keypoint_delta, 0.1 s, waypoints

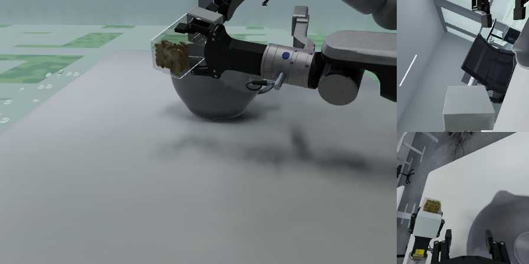R 26 110 1127, -62 50 -61, -12 71 70, 55. L -20 137 933, -92 -12 36, 5 91 42, 57. Camera 313, 0 29 96, 100 0 0

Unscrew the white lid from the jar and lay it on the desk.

R513498416496440486523497456 L500500500498463482501537516
